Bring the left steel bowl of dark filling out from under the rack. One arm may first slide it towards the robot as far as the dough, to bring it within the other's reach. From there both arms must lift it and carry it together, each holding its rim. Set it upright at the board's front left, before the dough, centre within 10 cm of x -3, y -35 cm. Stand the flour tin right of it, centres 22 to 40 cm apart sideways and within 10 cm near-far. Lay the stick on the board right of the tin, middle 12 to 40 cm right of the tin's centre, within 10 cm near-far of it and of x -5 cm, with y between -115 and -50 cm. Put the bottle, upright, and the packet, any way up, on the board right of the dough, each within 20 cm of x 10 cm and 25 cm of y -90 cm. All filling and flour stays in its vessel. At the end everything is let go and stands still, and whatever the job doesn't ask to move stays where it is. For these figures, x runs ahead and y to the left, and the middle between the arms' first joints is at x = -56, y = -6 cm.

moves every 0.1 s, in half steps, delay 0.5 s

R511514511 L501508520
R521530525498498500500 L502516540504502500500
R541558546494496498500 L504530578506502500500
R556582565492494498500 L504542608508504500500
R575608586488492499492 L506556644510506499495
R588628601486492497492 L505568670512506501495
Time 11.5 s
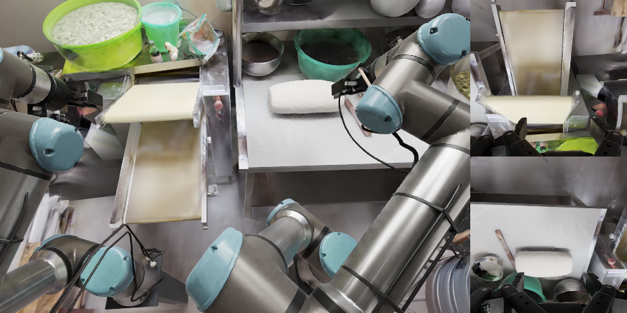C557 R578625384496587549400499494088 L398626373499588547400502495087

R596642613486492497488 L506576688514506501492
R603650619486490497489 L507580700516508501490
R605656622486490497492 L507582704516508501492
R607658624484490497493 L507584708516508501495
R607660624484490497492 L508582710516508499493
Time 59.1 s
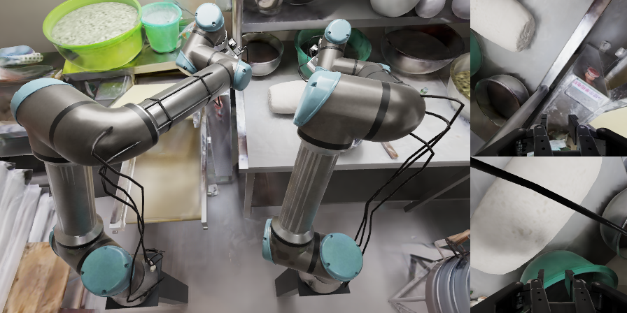C557 R587683485514583553433468567034 L487663467507587549422536449033

R385548592506514496500
R407550595504508498500
R433546584
R448542573
R467532550
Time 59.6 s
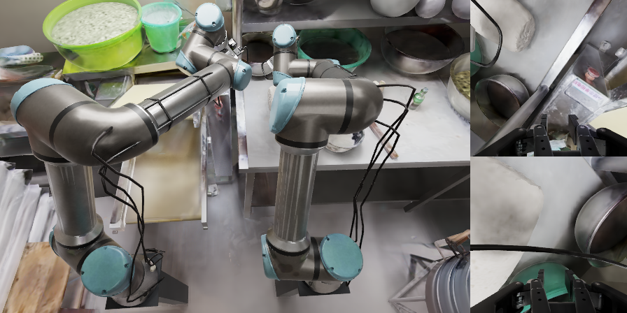C557 R558686495528578556445465576034 L487663467507587549422536449033

R480524531
R489518517
R494514508
R496510504
R498508500
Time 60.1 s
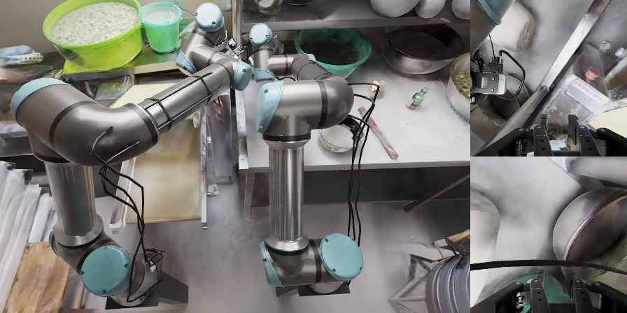C557 R545692508531576556448464578034 L487663467507587549422536449033

R498506500
hold
hold
hold
hold
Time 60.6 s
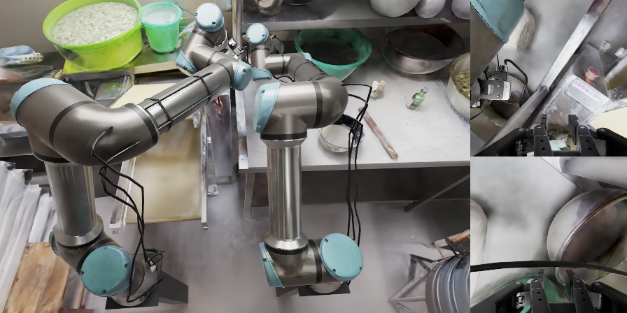C557 R543694511531576556448464578034 L487663467507587549422536449033

hold
R500506508
R499514518
R502528530
R502540542
R508546544
R514550543
R518550541
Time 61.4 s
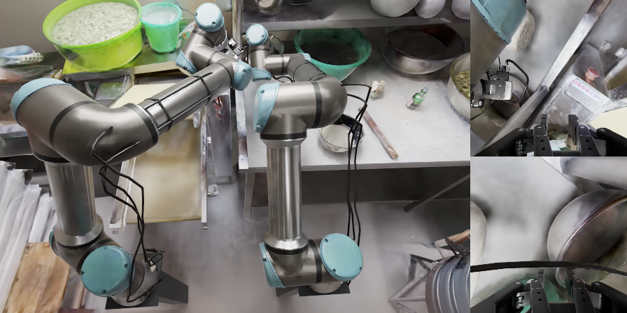C557 R543695511531577556448464578034 L487663467507587549422536449033

R520550539
R518544535
R516538529
R511526521500500500466
R509516514500500500466
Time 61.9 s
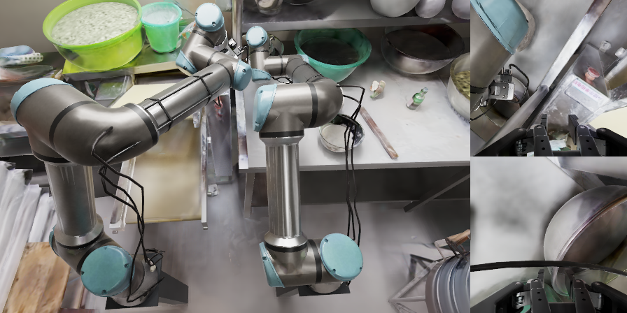C557 R543700516532577556448464578034 L487663467507587549422536449033

R504510508500500500466
R502506504
R502502504500500500483
R502504502500500500492
R502504502500500500492
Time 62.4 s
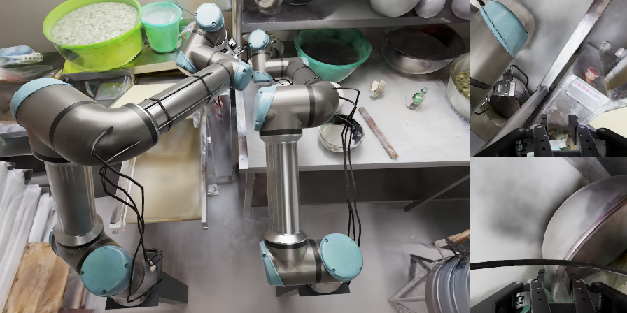C557 R546707521532577556448464578034 L487663467507587549422536449033

R502504500500500500492
R502504500
R502504500
R500504500
hold
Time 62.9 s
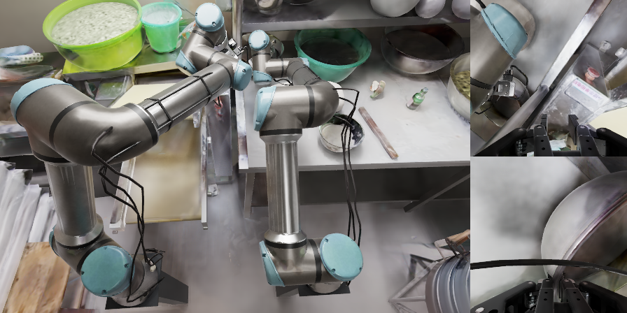C557 R546707522532576556449464578009 L487663467507587549422536449033

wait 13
R504500498496500498492
R506496498494500496492
R516492497494498496492
R526490495492496494492
R542486492494492494492 L509510510
R555484487494488494492 L517518517
R565484480496480496492 L532534532
R571484476498474496492 L542550542
R571484472500466498492 L557566557
R566484468500462498492 L568580568
R558486467502454500492 L579592580
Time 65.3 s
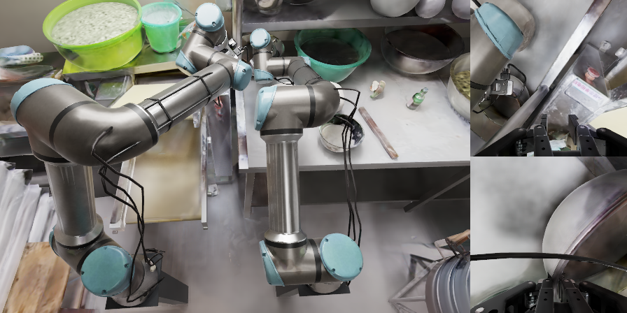C557 R548707522532577554447467578008 L487663467507587549422536449033

R552488467502448500492 L587600587
R545490474504444502492 L589604589
R539492478504440504492 L591604589
R533494486504442506492 L583596582
R528494492504444506492 L574588572
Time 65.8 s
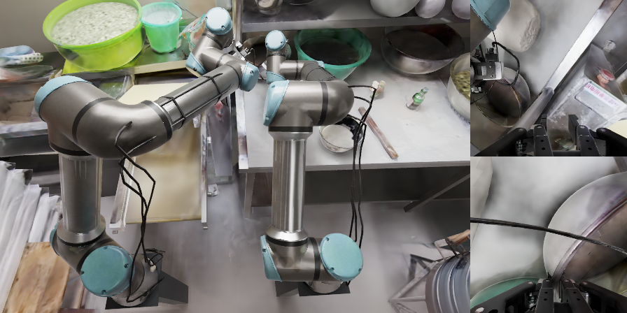C557 R558707518526578556435470570008 L494671474507587549422536449033

R522496497504452506492 L561574561
R518496499504458504492 L551564549
R514496499502470502492 L534546534
R510496499502482502492 L521530521
R508496498502490500492 L511520511
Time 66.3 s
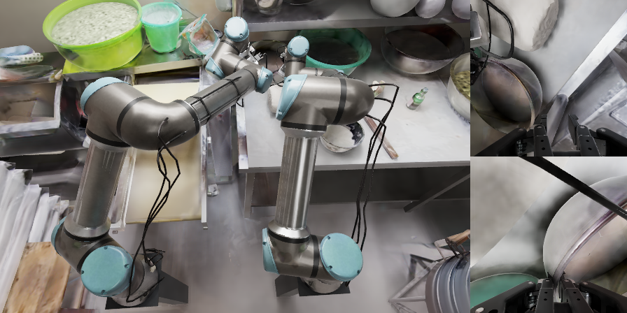C557 R565707514509578561420469551009 L506683486507587550422536449033

R506496498 L506512506
R504496498 L502508502
R502496500
R502496500
R502496500
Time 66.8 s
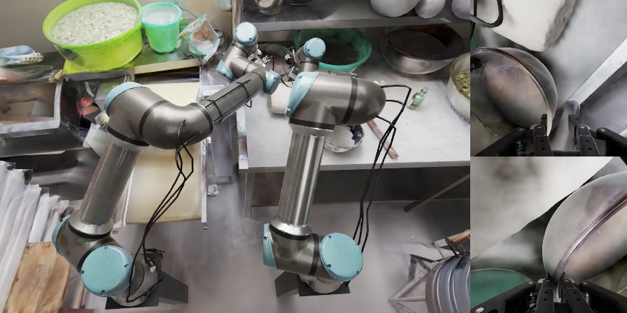C557 R567707514493577563411466531008 L515693494507587549422536449033

R502496500
R502496500
R502496500 L498496500
R502496500 L500494500
R502496500 L500492502
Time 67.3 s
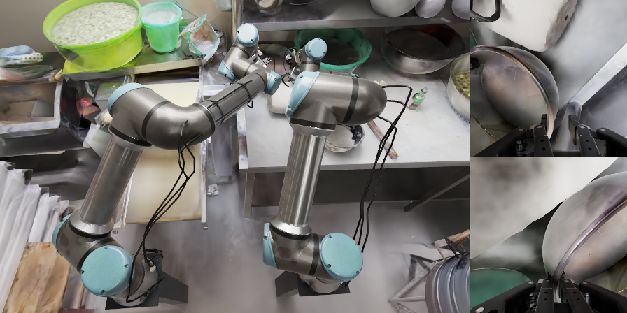C557 R568707514492577563411466530008 L515694494507587549422536448033

R502496500 L500494502
R502496500 L500496502
R502496500
R502496500
R502496500
R502496500
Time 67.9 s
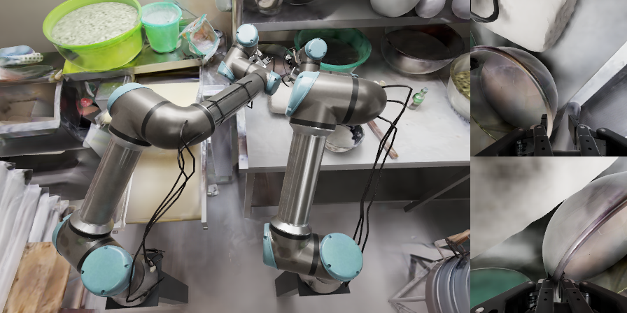C557 R568707514492577563411466530008 L515694494507587549422535448033

R502496500
R502496500
R502496500
R502496500
R502496500 L503510510
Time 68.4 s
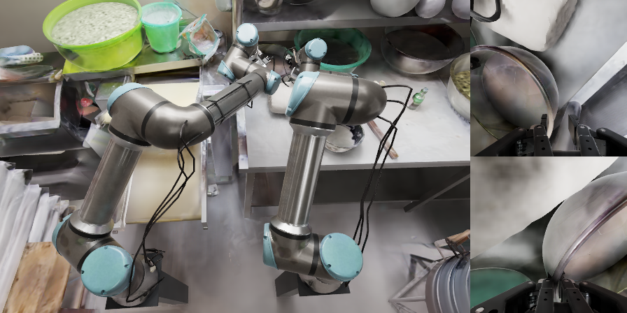C557 R568707514492577563411466530008 L515694494507587549422536449033

R502496500 L505518522
R502496500 L506532536
R502496500 L509546546
L507554546
L506558544
L506560538
L506560536
L504554530
L503548526
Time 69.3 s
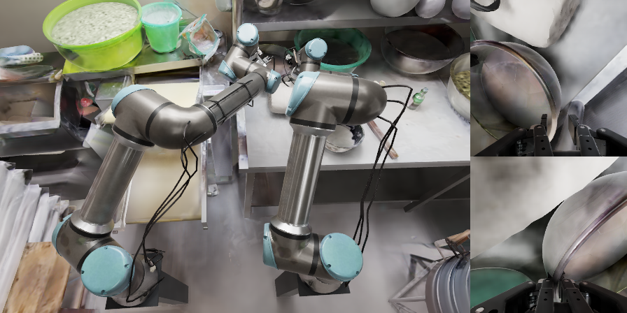C557 R568707513492577563411466530008 L516696498507587549422536449033

L501534518500500500467
L501524510500500500467
L500514506500500500467
L500508502
L500506502500500500476
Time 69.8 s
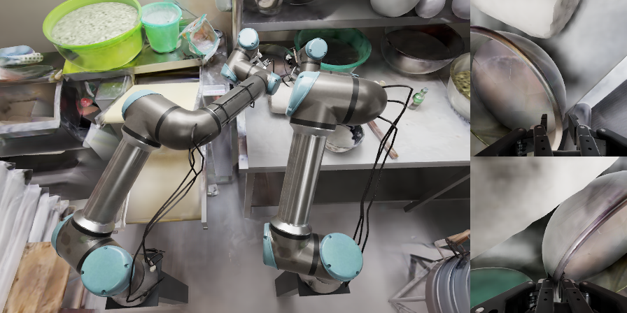C557 R568707513492577563411466530008 L517704504507587549422536449033

L500506500500500502491
L498506500500500502492
L498506500500500502492
L498506500500500500492
L500506500
